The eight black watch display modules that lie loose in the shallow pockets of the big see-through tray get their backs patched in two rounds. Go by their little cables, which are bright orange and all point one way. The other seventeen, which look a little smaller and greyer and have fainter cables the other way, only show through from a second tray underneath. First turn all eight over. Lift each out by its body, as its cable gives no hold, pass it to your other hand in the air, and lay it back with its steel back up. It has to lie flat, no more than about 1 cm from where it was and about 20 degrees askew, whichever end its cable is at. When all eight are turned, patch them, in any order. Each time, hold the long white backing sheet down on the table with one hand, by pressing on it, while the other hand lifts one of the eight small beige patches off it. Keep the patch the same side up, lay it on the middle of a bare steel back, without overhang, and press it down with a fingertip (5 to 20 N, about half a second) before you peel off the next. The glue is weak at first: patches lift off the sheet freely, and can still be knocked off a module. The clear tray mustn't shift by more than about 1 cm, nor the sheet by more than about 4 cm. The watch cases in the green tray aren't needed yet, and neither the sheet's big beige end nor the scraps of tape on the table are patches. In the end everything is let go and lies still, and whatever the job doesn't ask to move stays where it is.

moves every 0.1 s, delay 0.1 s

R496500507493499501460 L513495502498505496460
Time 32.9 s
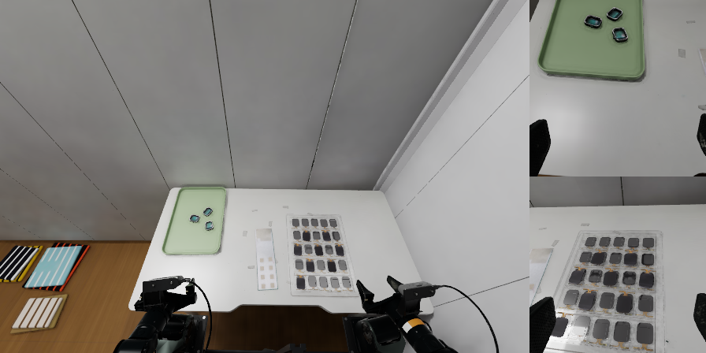C549 R584676297482549585598509516100 L432682296499564577599491509100

R492500514486498502460 L525491505495510492460
R487500521481498502461 L537486506493514488460
R484499526480499502481 L543482507492517486474
R488498521486499501494 L534485505494513489487
R485500523487499501500 L534484505494512489500
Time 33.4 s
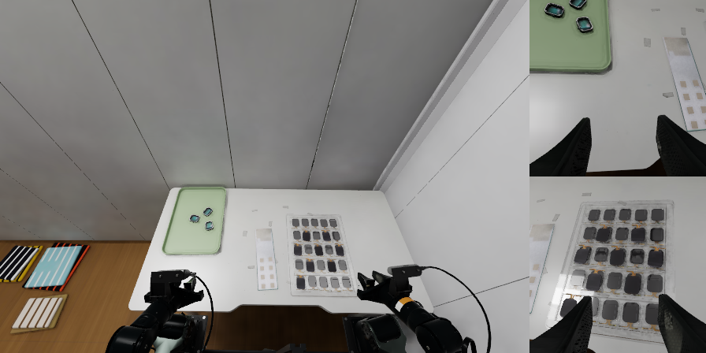C549 R580679302479568571598515515046 L443679297517569570598480496042

R482504526485499500500 L537482506494513487500
R485503523487500500500 L531484505495511489500
R484508526487502499500 L533482505495511488500
R483513528486501497500 L536479505493511487500
R484512525488501498500 L533480505494509488500
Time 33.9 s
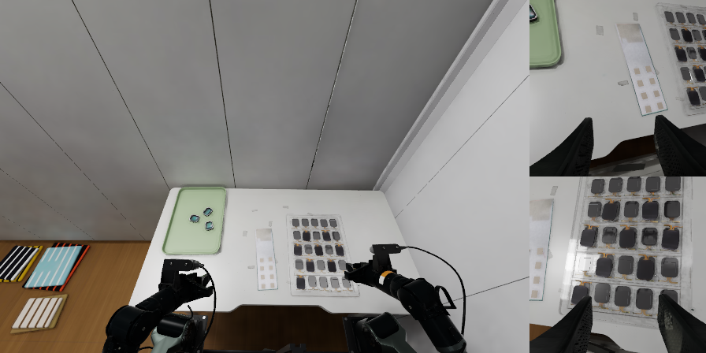C549 R573683310478582552598518512046 L455674299537572559592466483040

R483515525488501497500 L533480505494509488500
R480519525487501497500 L534480505494510488500
R479521524487501497500 L534480505494510488500
R479525522488501496500 L534479505494510488500
R479528520488501496500 L534478505494509488500
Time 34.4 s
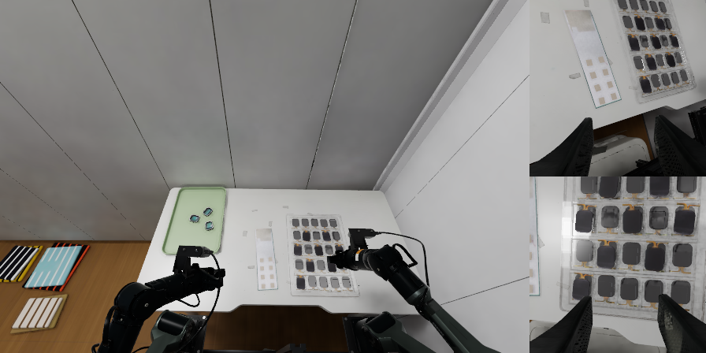C549 R566692319484593533599515507046 L468668300555570545583450476040

R478531520488501496500 L534478505493509488500
R485521515492501497500 L525483504495506491500
R485523513493501497500 L523484504495505491500
R484528511492501496500 L525484504495506490500
R481535512491501496500 L528482504494507489500
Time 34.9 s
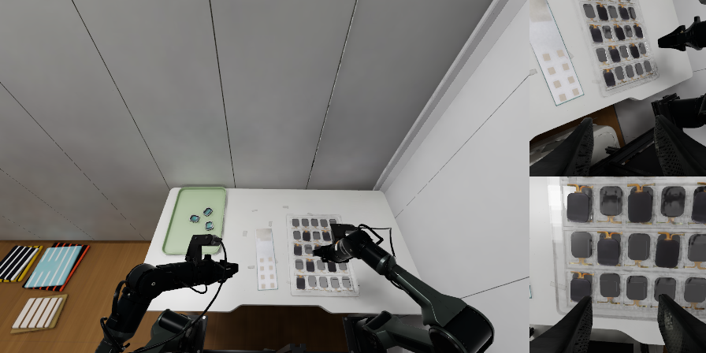C549 R559704324490598516600509503046 L478662301567566533574438474040

R486526510494501497500 L522485503496506492500
R488527508494501497500 L513489503498503495500
R488530506494501496500 L507493502500502497500
R488533505494501496500 L504495502
R489529505495501497500 L503496502
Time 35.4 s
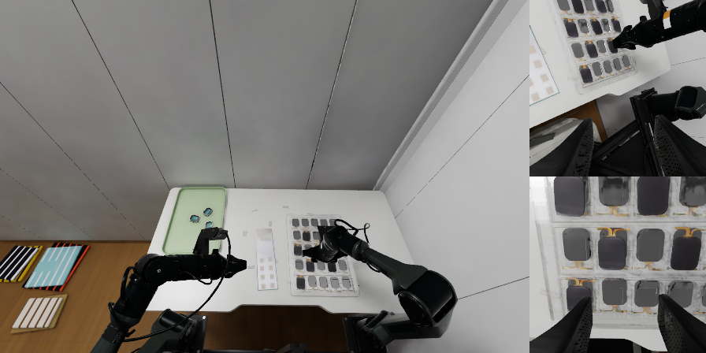C549 R554718326497600503600503501046 L484658301574563526568432473040

R492524505497500498500 L503496502
R495520505 L503497502
R496517504 L502498501
R497514502 L501498501
R499513500499500499500
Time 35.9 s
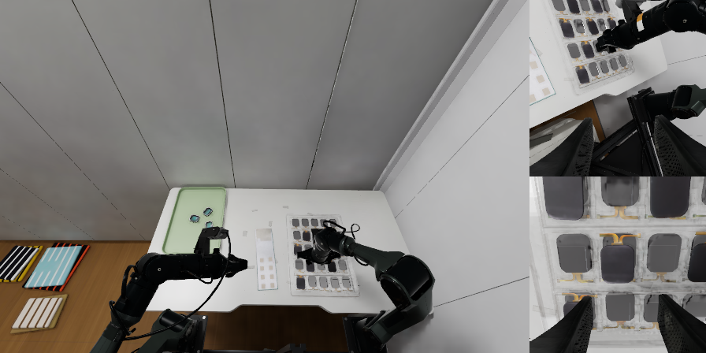C549 R552727327499600499600501501046 L485658302575562525566431472040

R499512500
R499512500
R499511500
R499511500
R500508500
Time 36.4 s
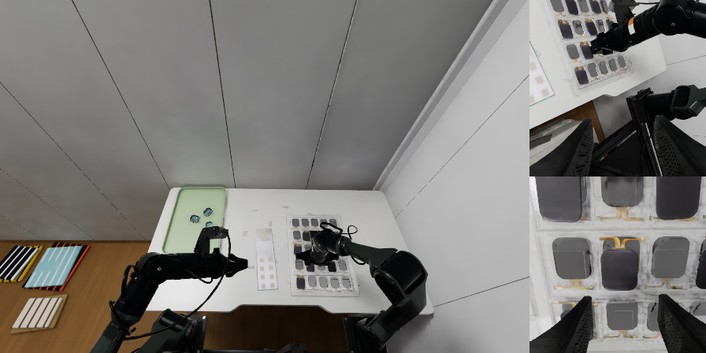C549 R552731327500600498600500500046 L485657302575561525566431472040

R500505500
R500503499
R501503499
R501503499
R500503500
R500502500
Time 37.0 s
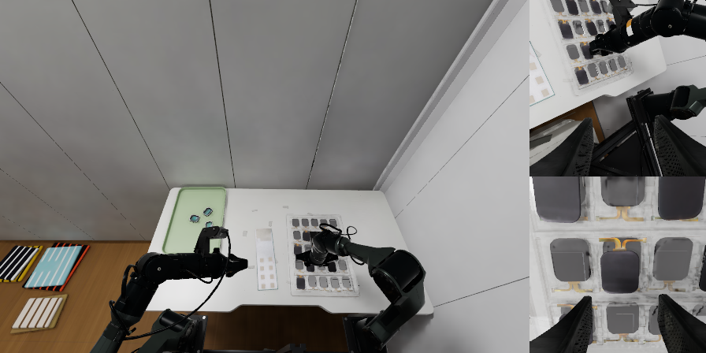C549 R552732326500600498600500500046 L485657302575561525566431472040

hold
hold
hold
R500507502
R499514503
R499517503
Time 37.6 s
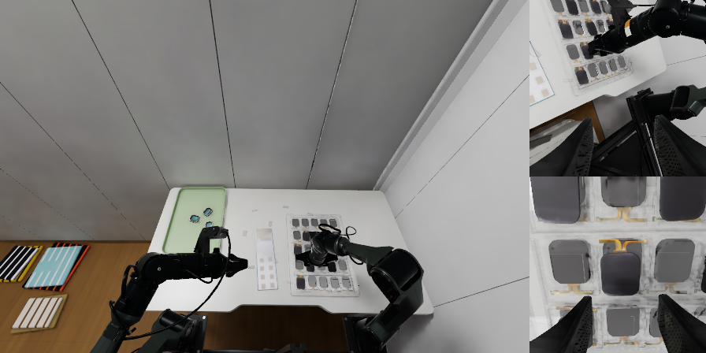C549 R552734327500600498600500501046 L485657302575561525566431472040

R499516502
R499513502
R500511502
R500508502
R500507501
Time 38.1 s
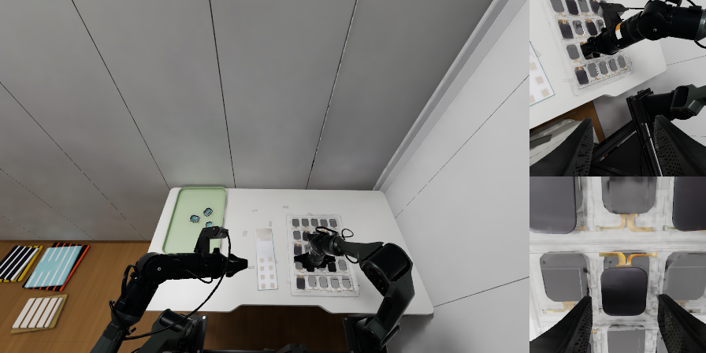C549 R551740327500600498600500501046 L485657302575561525566431472040

R501507500
R501508500
R501507500
R501504501
hold
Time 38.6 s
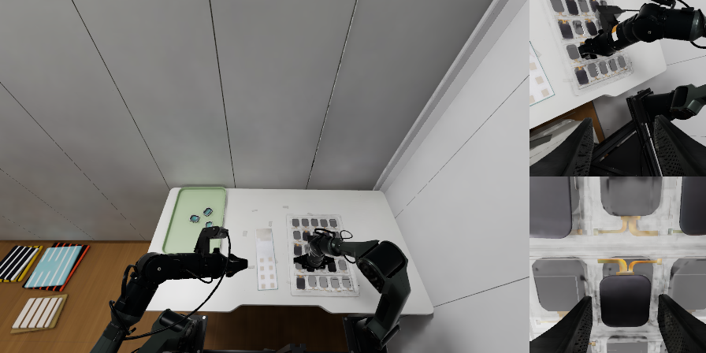C549 R551743327500600498600500501046 L485657302575561525566431472040

hold
hold
R501501501500500500480
R500500500500500500480
R500500500500500500491
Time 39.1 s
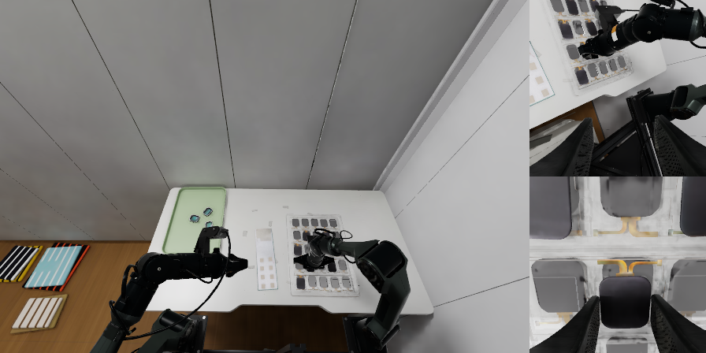C549 R551743327500600499600500501035 L485657302575561525566431472040

R500500500500500500493
R501501500500500500493
R500500500500500500493
R500493500 L511494501496502496500
R500487500 L521488503492505493500
R498474504503499501490 L531482505489507489500
R495463510507498502490 L537478505487509486500
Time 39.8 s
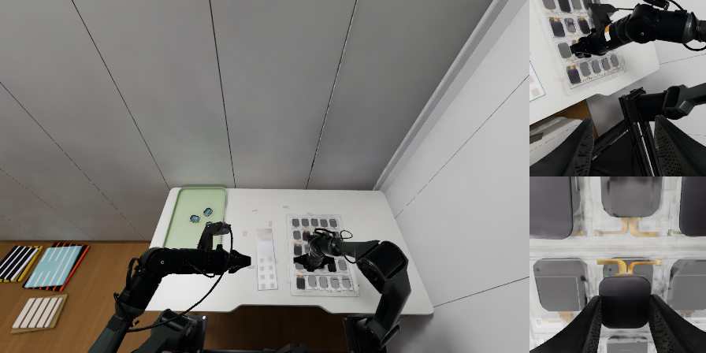C549 R551742327500600499600500501033 L488655303578559520563426474040

R496470509506499502504 L527484501491507490500
R494468513510498504500 L525485502492507490500
R492463515514497506490 L528485503490507490500
R492466514514497505490 L525485502492506491500
R492465514516496506504 L529484504490506490500
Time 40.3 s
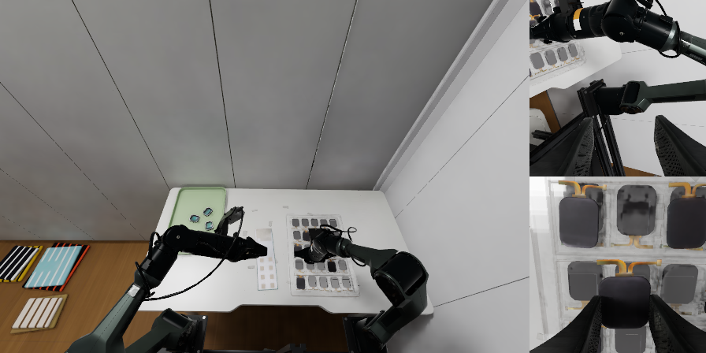C549 R549730332495599511600504504033 L500649306587549505549415482040

R491462516518495508500 L533483507489507488500
R492469513514496507490 L526485505492506490500
R490467512515496507490 L528486506491505490500
R490465512517495508504 L532486507490505489500
R491469510515496507500 L528488505491505490500
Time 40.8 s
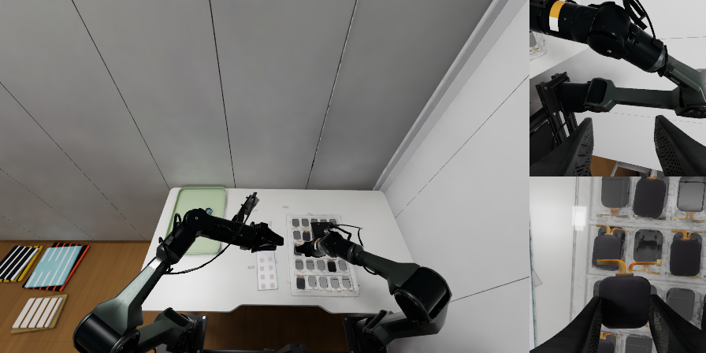C549 R547718337486594530599511510033 L512644310593536492536407492040

R490464510517496508490 L531490505492504491500
R489459509519495509490 L537492505492503491500
R491467507515496508504 L529494503494502494500
R490464506516495509500 L516496502497500496500
R489459504518494510490 L505497500
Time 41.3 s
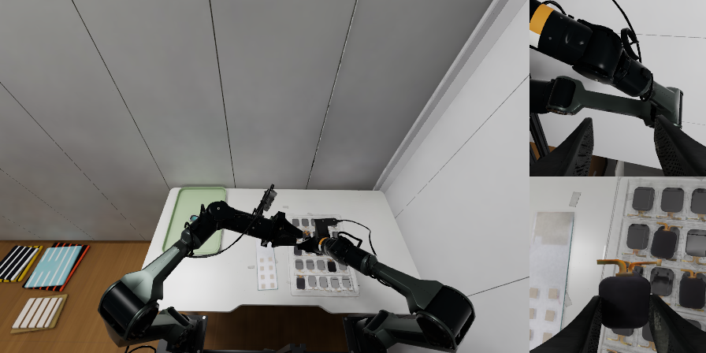C549 R544706340476585547597518518033 L525642313596525484525403502040

R491466503514495507490 L502497498
R490463501516494508504 L501498497
R489458499518494510500 L501499497
R491465499514495508490 L501499497
R490462498515494509490 L500499498
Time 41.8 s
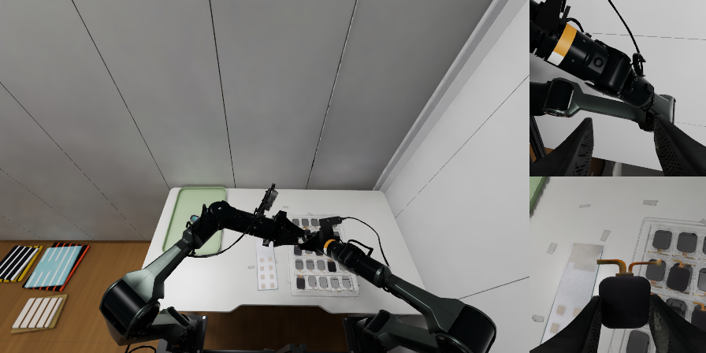C549 R540693341463569562593523530033 L526641313596523484524403502040

R490458494517493510504
R492464495515494508500
R491461492516493509490
R491458489517492510490
R492464490514494509504
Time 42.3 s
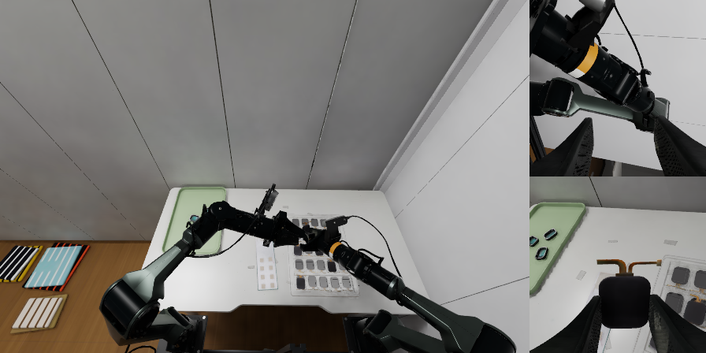C549 R538680339451552570587526541033 L526641313596523484524403502040

R492462487515493509500
R492458483517492510490
R493465485514493508490
R494463482515493509504
R494461478517492510500
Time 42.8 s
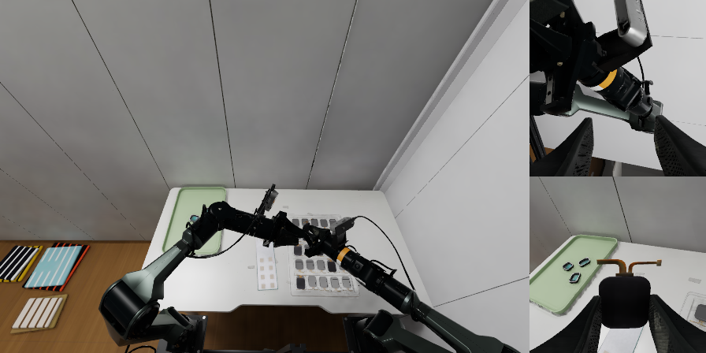C549 R535667334439533573580527554033 L526641313596523484524403502040

R495466481514493509490
R496464478515493509490
R497462474516492510504
R498467476514493509500
R499468475514492509490
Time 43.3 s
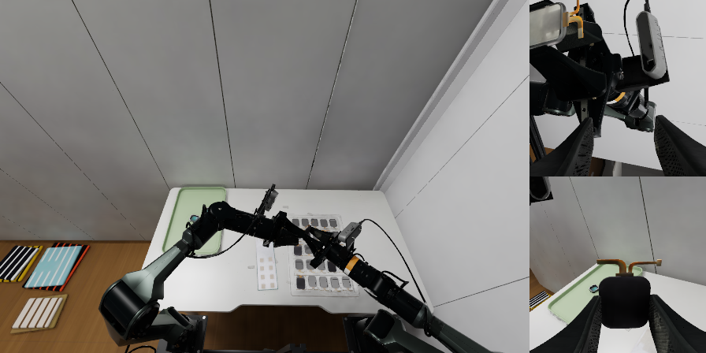C549 R533656326429512570570523567033 L526641313596523484524403502040

R499470475513492508490
R499471475513492508504
R499476479510494507500
R500480482509495506490
R501483484508495505490
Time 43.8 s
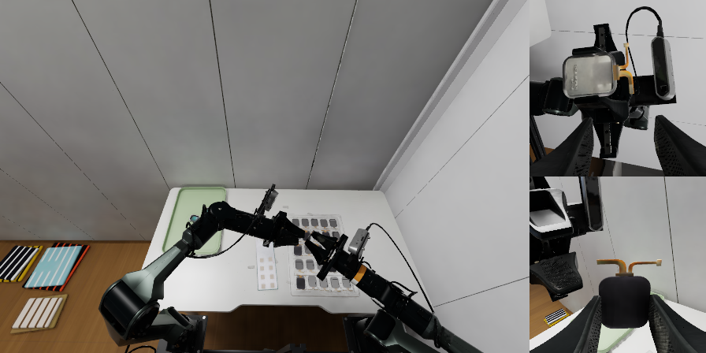C549 R533648317423496563562519576033 L526641313596523484524403502040

R502484485507496505504
R502485486506496505500
R502486488506497504490
R502487489505497504490
R502487489505497503504
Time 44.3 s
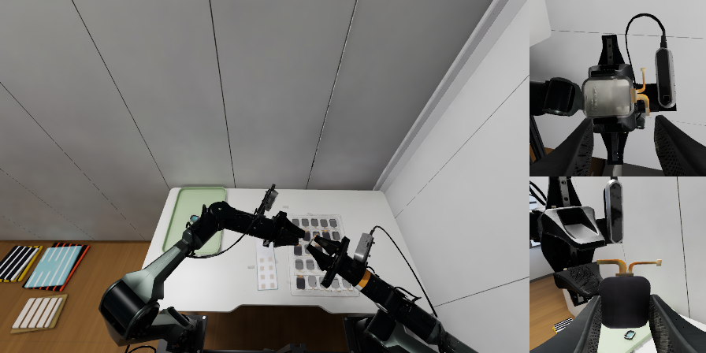C549 R533644313420489559557517580033 L526641313596523484524403502040

R502487489505497503500
R501489491504498503490
R502491494503499503490
R502492497503500502504
R502492497502500502500
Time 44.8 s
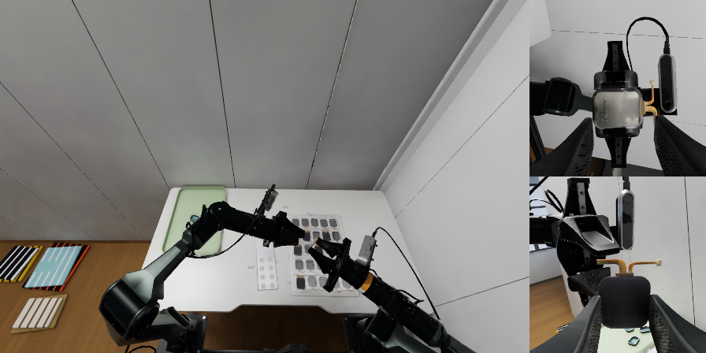C549 R533642310419485557555514582033 L526641313596523484524403502040

R502492497502500502490
R502492497
R502494498501500502504
R501495499
R501497500501500501490
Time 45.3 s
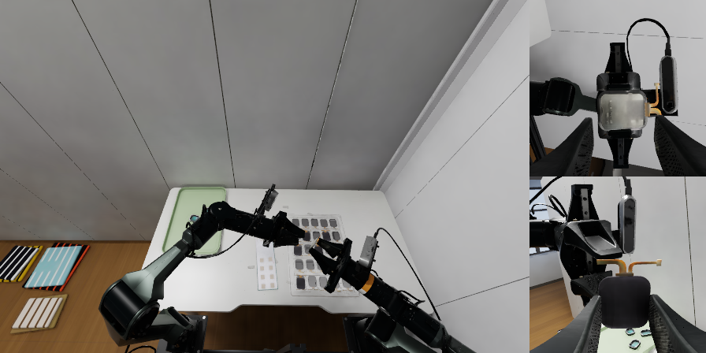C549 R533641309419484556555514583033 L526641313596523484524403502040

R500498500
R500498500501500500504
hold
R500499500500500500490
L506501498500500500520
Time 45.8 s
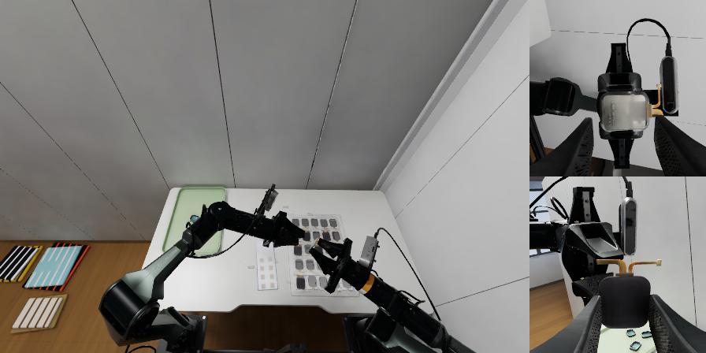C549 R533641309419483556554514583033 L526641313596523484524403502040

R500499500500500500504 L512501496500500500520
L511501496500500500510
R500500500500500500490 L511502497
L512503499
R500501500499500500504 L512503499
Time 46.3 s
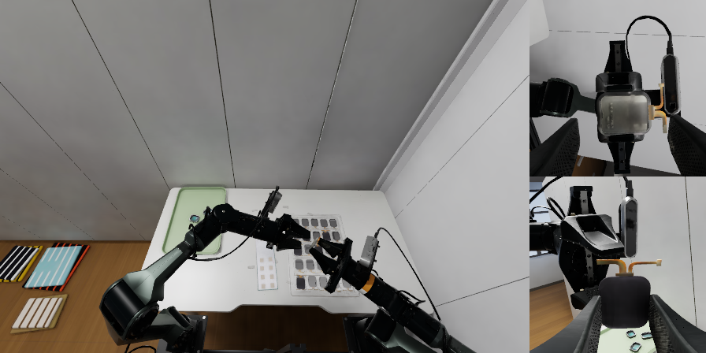C549 R533640309419482556554514583033 L529641311596523485523403501059

L512503499
R500501500500500500490 L509502500
L509502501
R500501501500500500504 L510501501
L511501501
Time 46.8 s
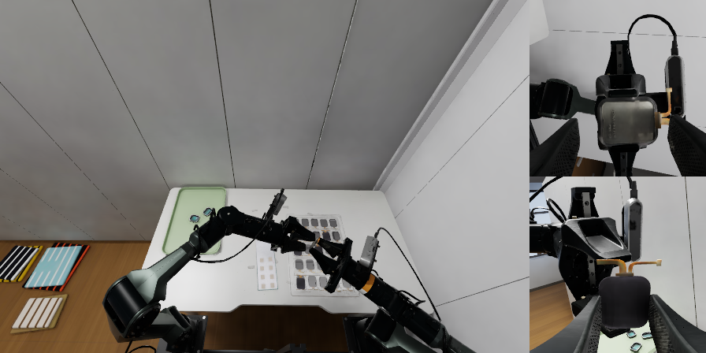C549 R533640309419482556554514583033 L532642310596523485524403502059

R500501500500500500490 L509501501
L506500501
R500500500500500500504 L504500501
L503500501
R500500500500500500490 L503500501
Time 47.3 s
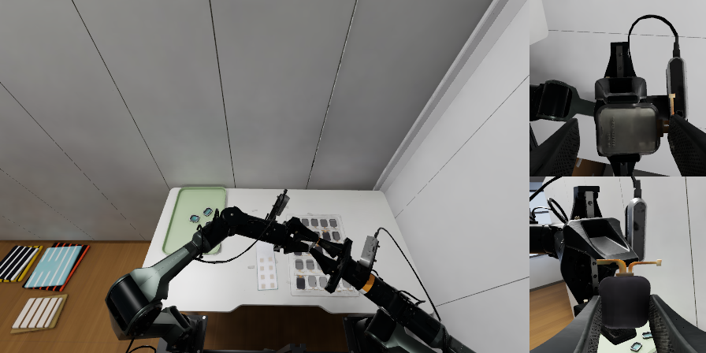C549 R533640309419483556554514583033 L534643310596523485524403502059

L503500501
R500500500500500500504 L503500501
L502500501
R500500500500500500490
hold
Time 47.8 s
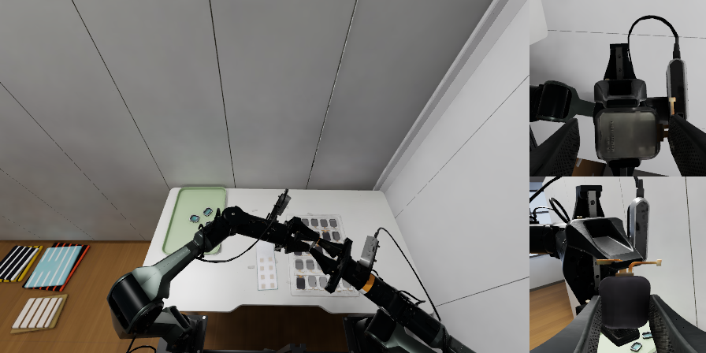C549 R533640309419483556554514583033 L534643310596523484524403502059

R500500500500500500504
L500500500501500500474
R500500500500500500490 L500500500501500500474
L500500500500500500487
R500500500500500500504 L500500500500500500493
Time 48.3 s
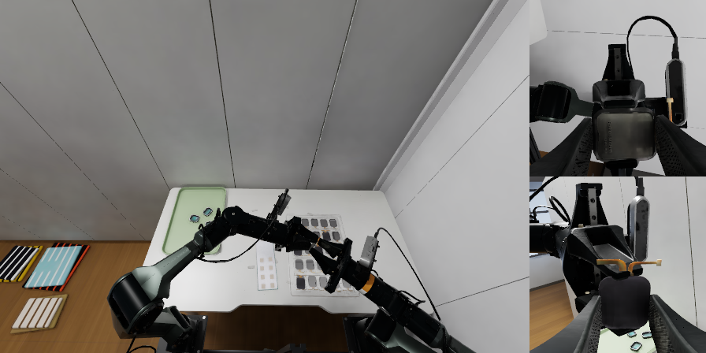C549 R533640309419483556554514583033 L535643310596523485524403502041

L500500500500500500493
R500500500500500500490 L500500500500500500494
hold
R500500500500500500504
hold
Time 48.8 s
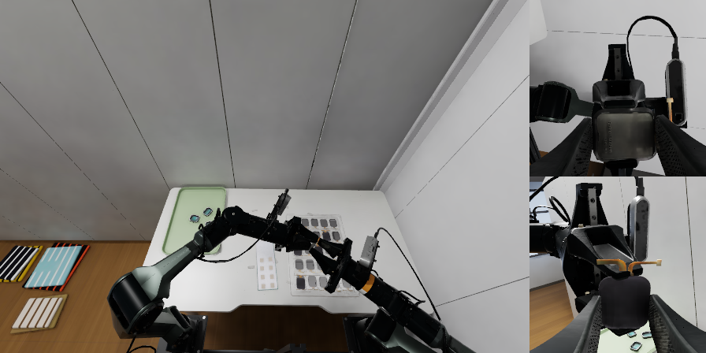C549 R533640309419483556554514583033 L535643310596523485524403502042

R500500500500500500490
R500500500500500500514
R500500500500500500513
R500500500500500500508
hold
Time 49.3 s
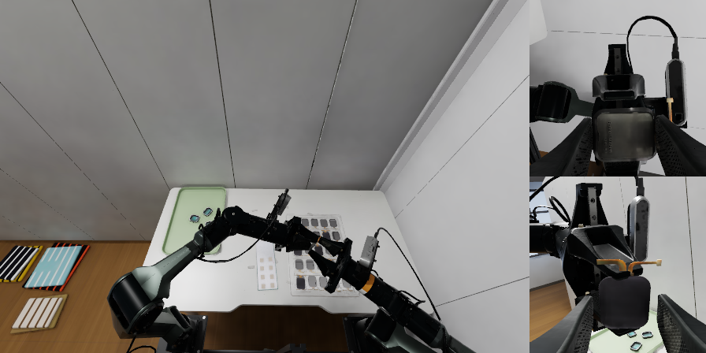C549 R533640309419483556554514583045 L535643310596523485524403502042

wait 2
R506501495 L492500502501501500490
R513503491 L484500504
R519499505498505501500 L480512507506502505504
R522497522496510501500 L479525509511504509500
R520496534494513500500 L485532507514506511490
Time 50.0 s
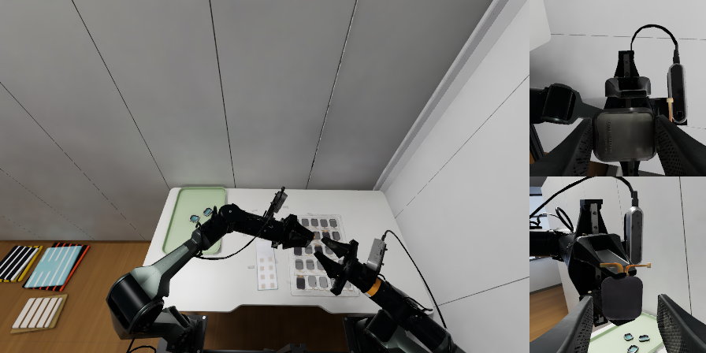C549 R538639309421481559557514581045 L531644313596525485525403498042

R517494538494513500500 L491535507514507512490
R515496540493513500500 L495535507513507511504
R516500542491514499500 L498534508513507511500
R518503544490515499500 L499532508513507510490
R519506545489516499500 L500530509513507510490
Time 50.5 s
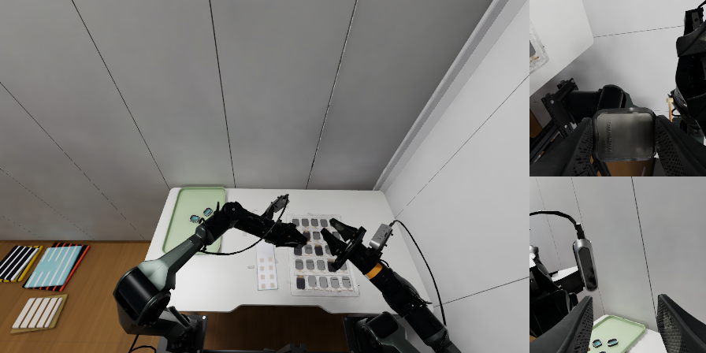C549 R545636324433485573570519569045 L529657316589542484538410478042

R520509545489516498500 L502531509513508510504
R522511545489516498500 L503531508514508510500
R521512542489515498500 L503530508513508509490
R521515541488515497500 L503530509513508509490
R521518541487515496500 L504531509514509509504
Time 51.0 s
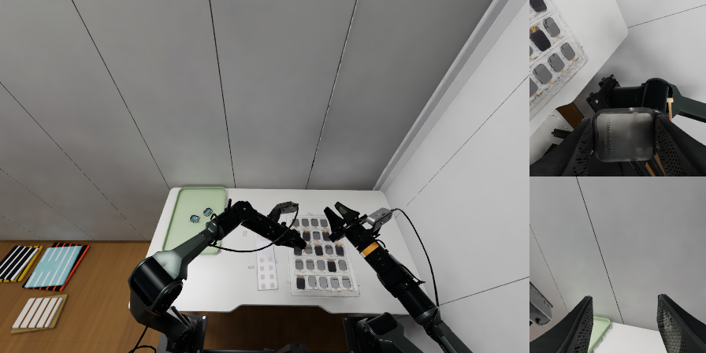C549 R551639339447496585581525552045 L530668319582555482545420460042

R520518537487514496500 L504528508513508509500
R519522536486513496500 L504529508514509509490
R519526536485513496500 L505530509514510509490
R518524531487512497500 L504526509513509507504
R518528529485512496500 L505528509513509507500
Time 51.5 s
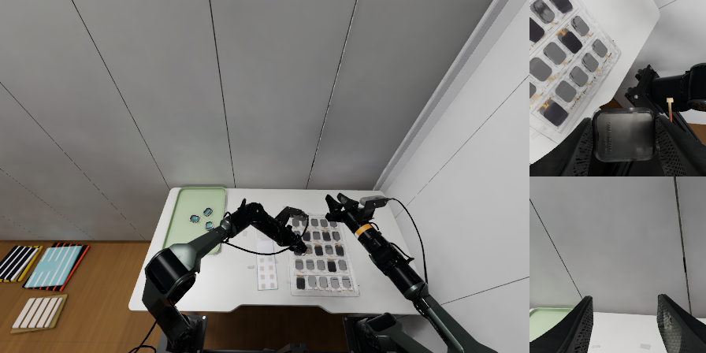C549 R558647356464516592591527531045 L532682323571568483547435440042

R517531529483512496500 L506529509514510508490
R515528524485510497500 L506524508513509507490
R513532522484509496500 L506526508513510507504
R512537521482509495500 L507528509515512507500
R511532517484507495500 L506524508512510506490
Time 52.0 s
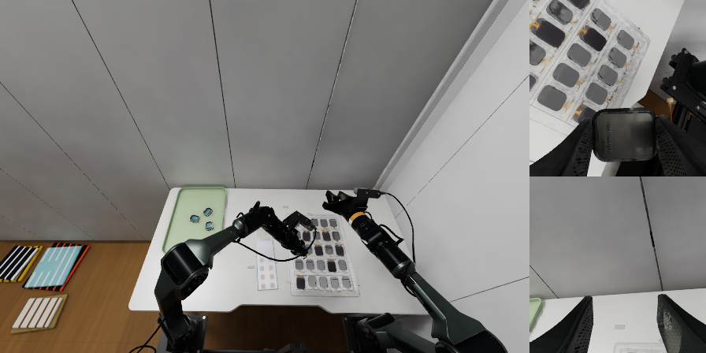C549 R563658366477535591595527514045 L535693325562577485542451424042

R510536514483507495500 L507526508513511507490
R508539513481506494500 L509528509514512507504
R506533509484505496500 L508522507512510505500
R504536506482504495500 L509524507513511506490
R502540505480504495500 L511527508514513506490
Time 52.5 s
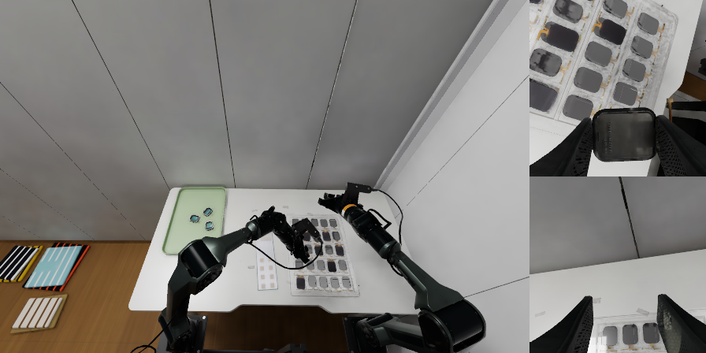C549 R565672372486556582597522501045 L539704328553584489532468411042

R502533503484503496500 L509521507511511505504
R499537500482502496500 L511525506512512505500
R497540498480501496500 L514528506514513505490
R497532498484501497500 L512521505512511504490
R495530494484500497500 L514524504511511504504
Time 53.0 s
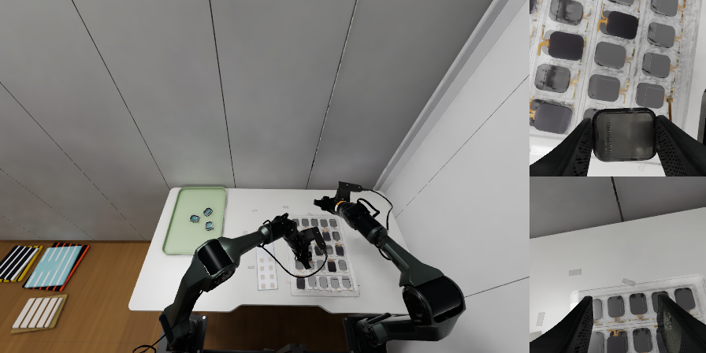C549 R565686374492574567598517493045 L544715329546589493516484403042

R494527493485499498500 L515524504510510503500
R493525493486499498500 L516524504510510503490
R495519494489499498500 L511516503508507502490
R497511495493500499500 L508513503506504501504
R499506496496500499500 L506511504504502501500
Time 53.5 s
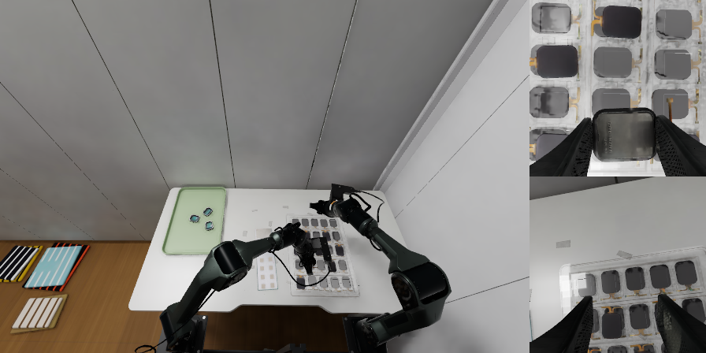C549 R563694373494584554599513491045 L550725329541591497503495400042

R499503497 L506512504503502500490
R499503497 L505511503503502500490
R499504497 L504509502503501500504
R500503497 L504507502
R500502498 L504506502502501500490
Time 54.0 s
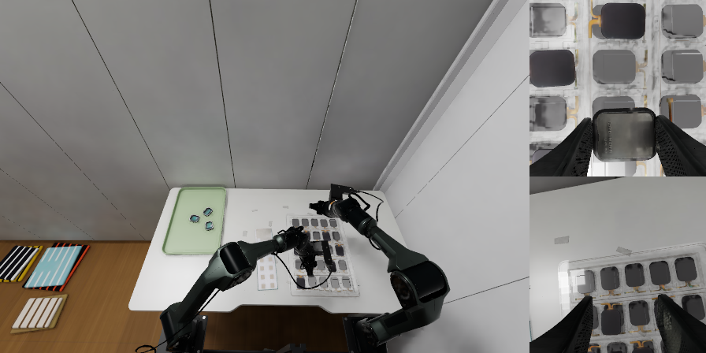C549 R563695372494585552599512491045 L552730329541591498501498400042

L503506503
L503505503502501500504
L502503503
L502500502502500500490
L501498502
